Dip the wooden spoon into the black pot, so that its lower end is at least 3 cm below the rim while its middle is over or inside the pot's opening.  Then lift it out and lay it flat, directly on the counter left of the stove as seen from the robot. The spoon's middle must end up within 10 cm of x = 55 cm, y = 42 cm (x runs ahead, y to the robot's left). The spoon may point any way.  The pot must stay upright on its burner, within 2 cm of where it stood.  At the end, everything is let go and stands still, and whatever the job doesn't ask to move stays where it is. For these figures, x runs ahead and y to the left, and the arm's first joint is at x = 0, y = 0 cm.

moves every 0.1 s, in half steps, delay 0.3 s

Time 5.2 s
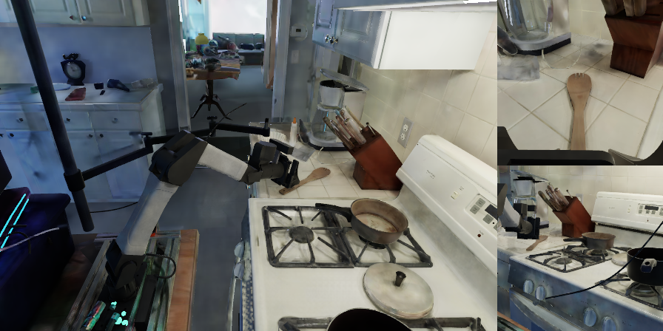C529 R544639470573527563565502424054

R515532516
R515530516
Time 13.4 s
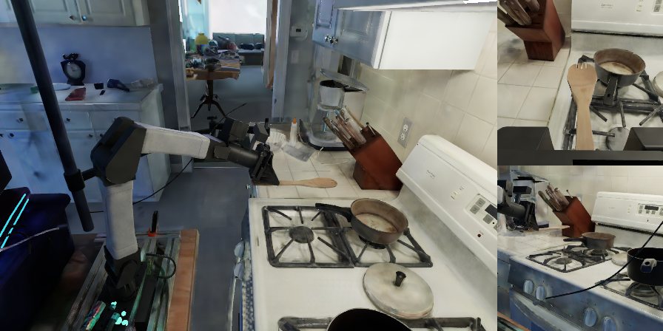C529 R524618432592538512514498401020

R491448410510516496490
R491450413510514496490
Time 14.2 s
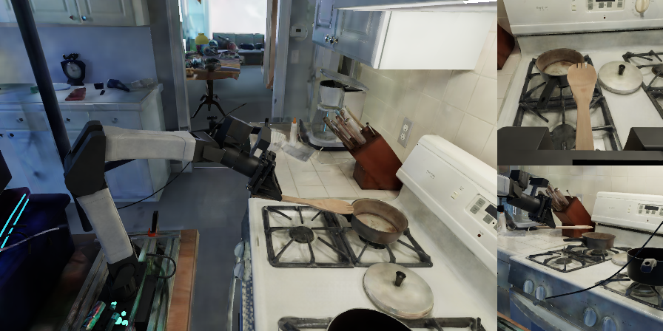C529 R524611401590542494493500400020

R489458423506504497490
R490454422504504496490
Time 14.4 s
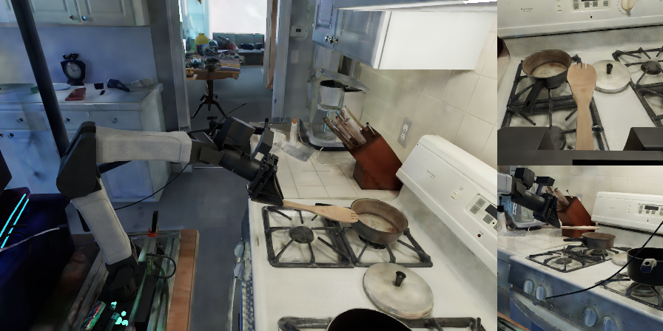C529 R524609393589544491489501401020

R490452425504504496490
R493446428503504494490
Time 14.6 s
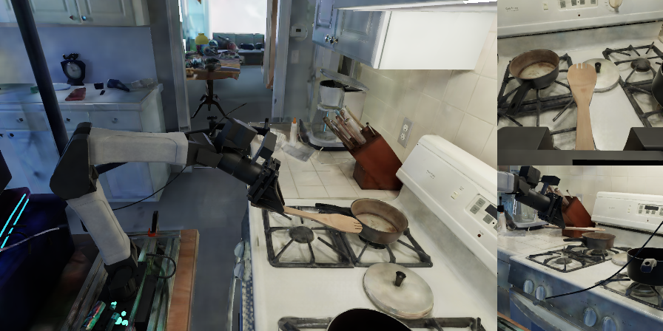C529 R523609386588546488485502401020

R496438428503504492490
R500428426503504489490
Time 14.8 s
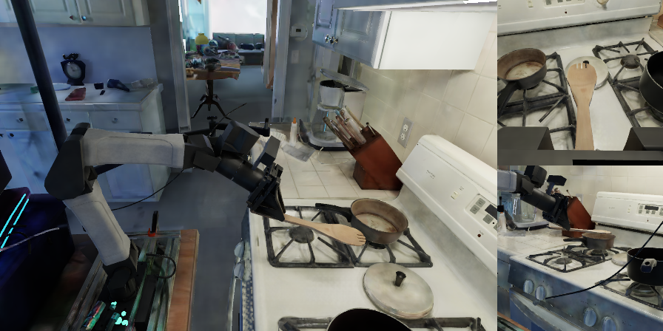C529 R523609378586548485482502402020

R502422428502502487490
R502422428502502487490
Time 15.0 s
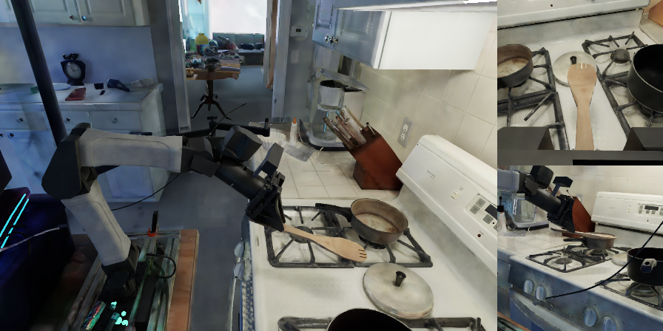C529 R522610371584552482478501402020

R502426428502502490490
R502432428502504490490
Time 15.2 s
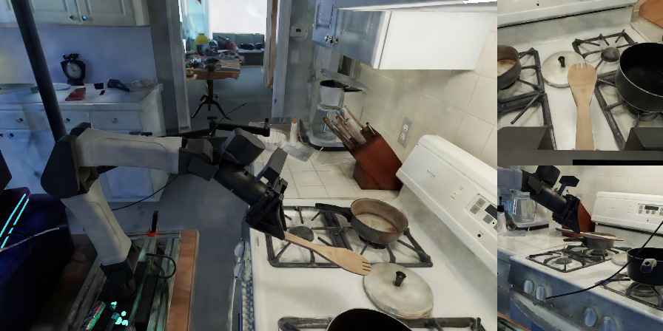C529 R522609363582553480475502403020

R507440428500504492490
R509450427499502496490
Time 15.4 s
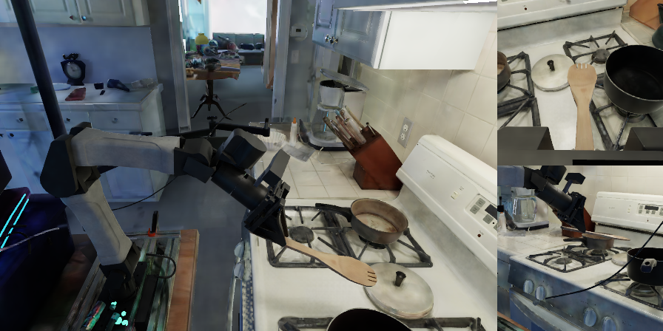C529 R521607356581554478472502404020

R509456427500502497490
R514460427501502501490
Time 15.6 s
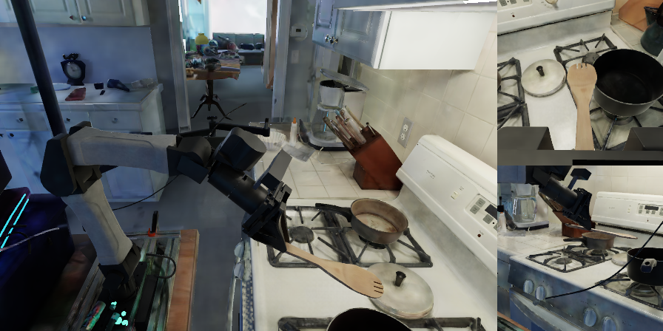C529 R521603349581553475469503405020

R523464427501502504490
R530468429501502504490
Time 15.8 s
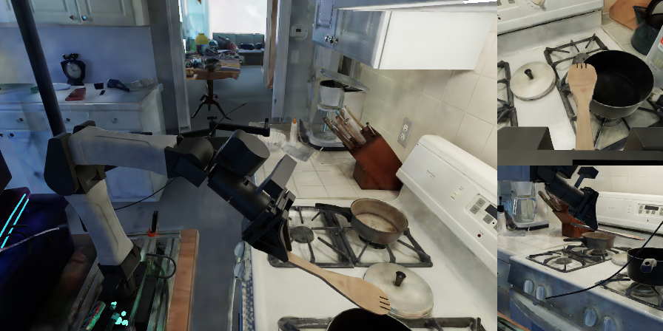C529 R521603342579555473465503406020

R537484436504500510490
R540492449507498513490
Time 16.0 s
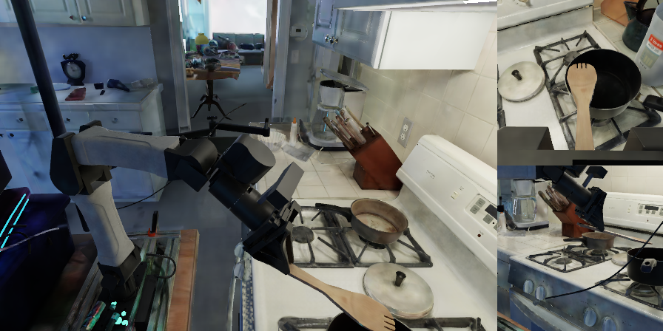C529 R521603335576559471463503407020

R544492459507498513490
R535484473503498506490
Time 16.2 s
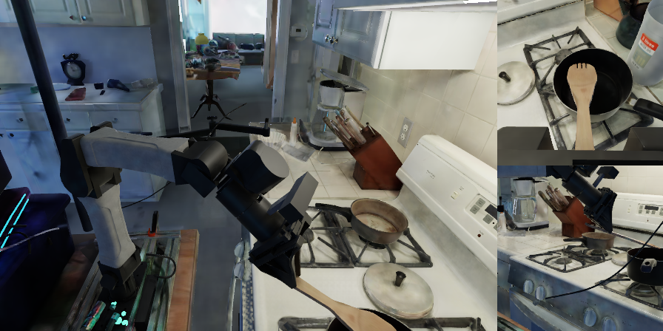C529 R523604328572563471460503408020

R533480480501498501490
R527478486500498500490
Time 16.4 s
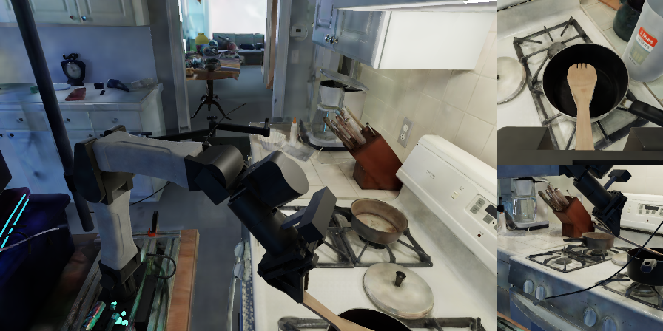C529 R526606324566570473459503409020

R529480487500498500490
R523486490501498501490
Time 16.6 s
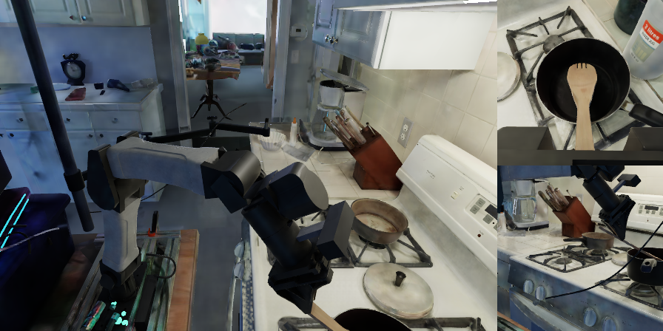C529 R528609321562574474459503409020

R522484491500498500490
R520482490500498497490
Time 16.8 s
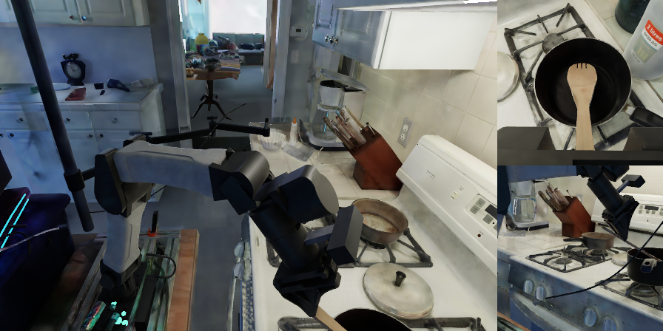C529 R530609321560576475459503409020

R520480490500498497490
R519480491499498499490
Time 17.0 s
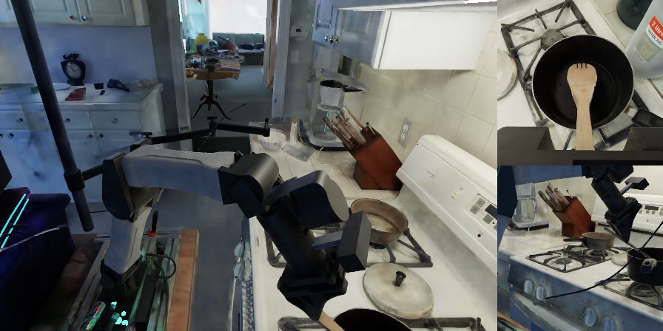C529 R531611320558578477459503409020

R519480491
R514478495497498494490
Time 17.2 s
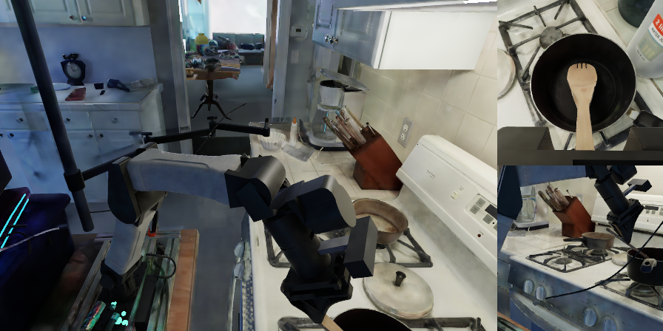C529 R532612319556580478459503409020

R509476498497498494490
R507472499496498493490
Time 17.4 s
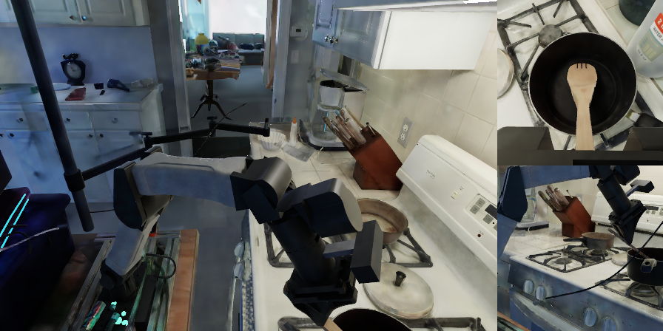C529 R533612319555581478459503409020

R509472498496498493490
R509472498496498493490
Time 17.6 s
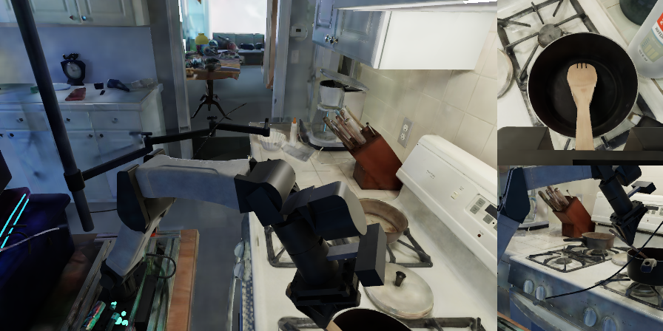C529 R534613318554581479459503409020

R509474498496498493490
R504478499497498494490
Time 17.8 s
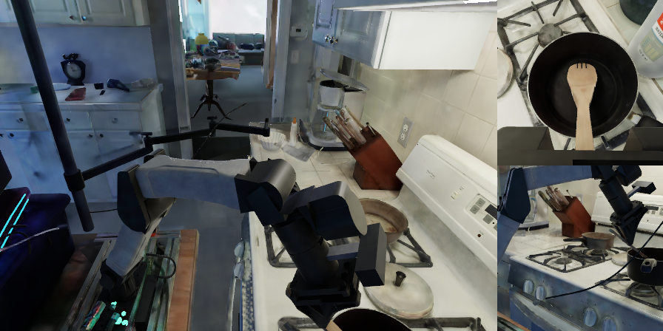C529 R534613319554581479459503409020

R503488500
R501492501
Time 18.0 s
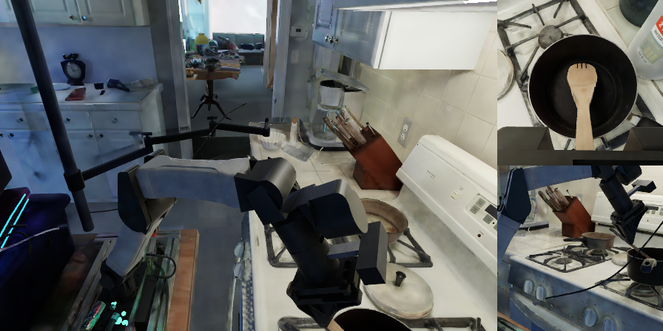C529 R534611318555581478459503409020

R500494500
hold
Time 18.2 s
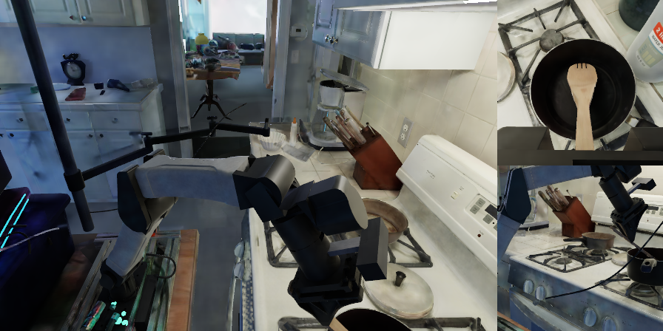C529 R535610318556580478460503409020

hold
hold
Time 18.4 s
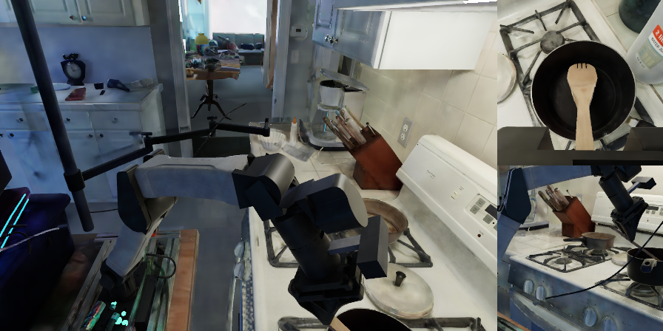C529 R535610318557579478460503408020

hold
hold
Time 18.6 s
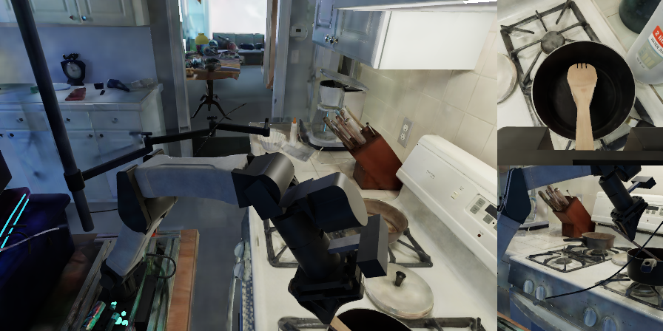C529 R535609318557579478460503408020

R490490504496502493490
R478478509495502486490
R452456525490500474490
R432426538485500463490
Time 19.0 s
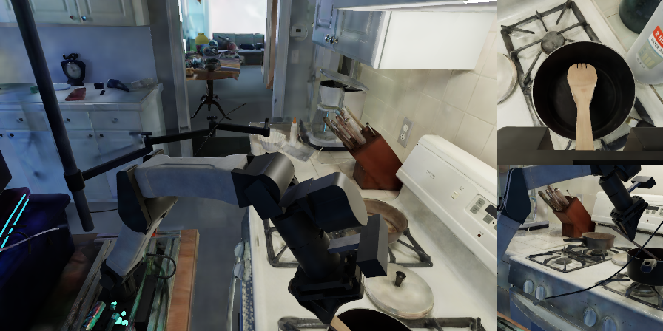C529 R535609318557579478460503408020

R430416557483498461490
R438426571485496463490
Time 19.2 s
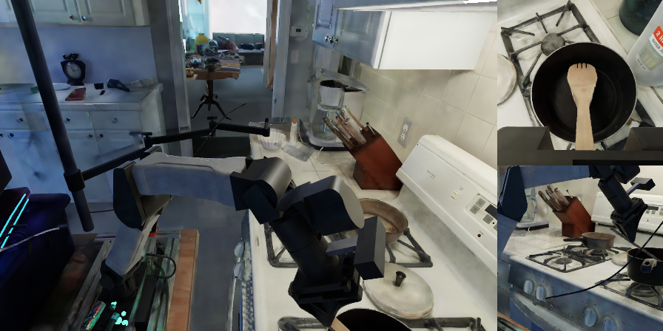C529 R535611318560577477460503408020

R453456573488494473490
R467494582495494486490
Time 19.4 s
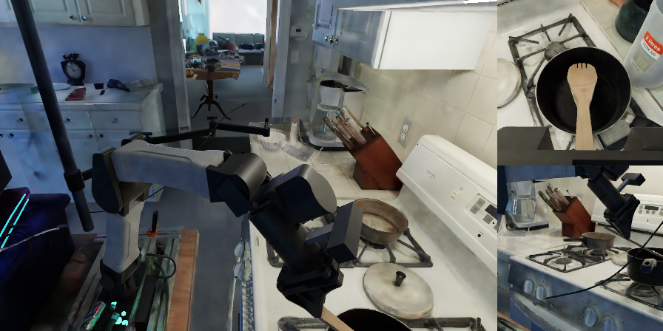C529 R530605320568569474461503408020

R477514584498496491490
R482518584500496492490
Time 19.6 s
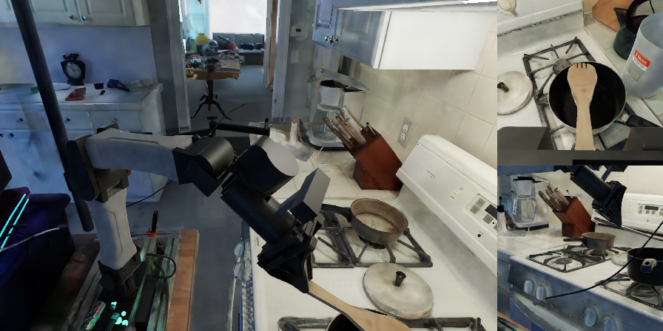C529 R526597326576558472464503407020

R484516586500496492490
R484510583500498492490
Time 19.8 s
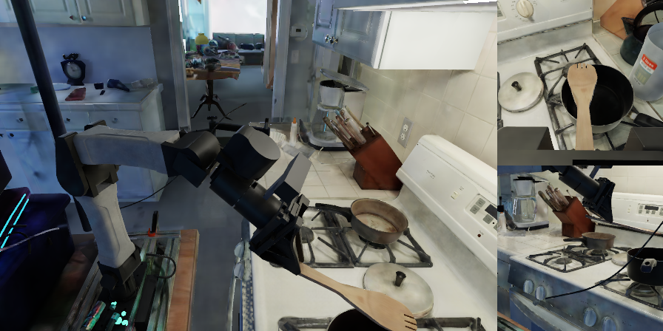C529 R524596332580555474467503406020

R487510583500498492490
R488514582500498492490
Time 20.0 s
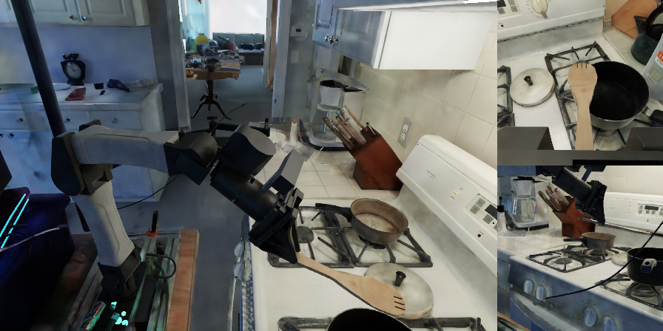C529 R524598340581554477471503404020

R487516580500498492490
R485516579500498492490
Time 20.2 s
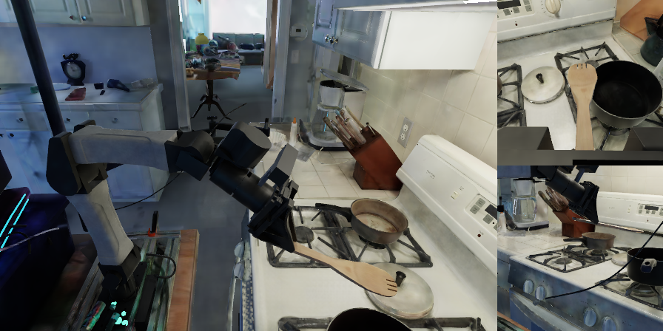C529 R524599348583552480474503403020

R485514579500498492490
R487514577500500492490
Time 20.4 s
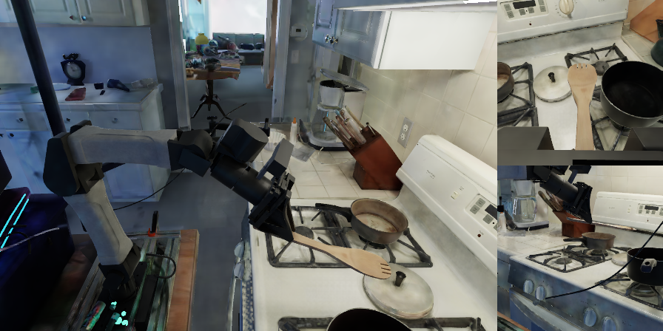C529 R524600355585550482478503403020

R486514576502500493490
R486516576502500493490
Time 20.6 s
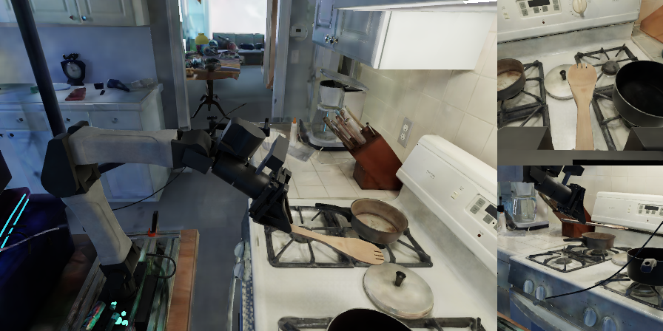C529 R524601363586549485481503402020

R487516574500500492490
R489518573500500492490
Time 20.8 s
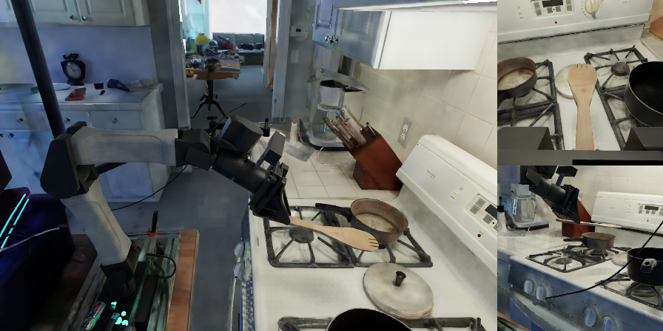C529 R524602370587548488485503401020

R489524573500498494490
R490528572500498494490
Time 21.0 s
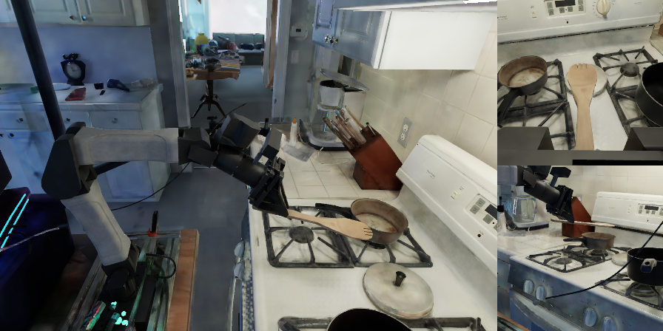C529 R524602378588546490488503401020

R491534573500498497490
R493542575499498499490
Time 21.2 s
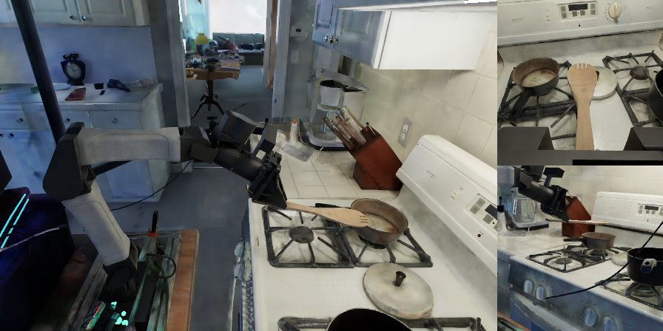C529 R524602385590543493491503400020

R494544576499498499490
R494542576499498499490
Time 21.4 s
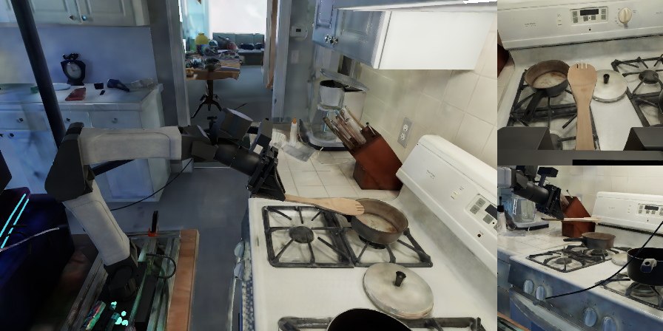C529 R524602392591540496494504400020

R493542575497498500490
R494538576499498499490
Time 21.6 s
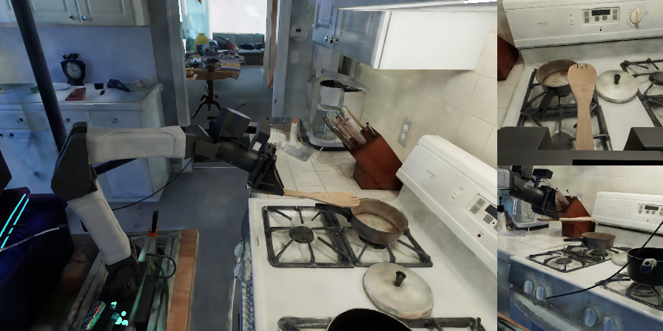C529 R524603399592539499497504400020

R497530576499498496490
R498522578500498494490
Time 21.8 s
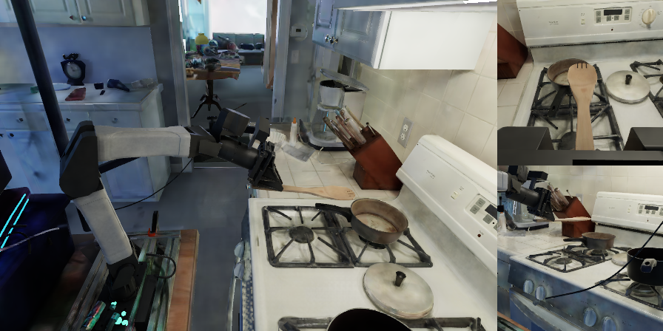C529 R524605406592538502500503400020

R501516581502496493490
R505508582505496490490
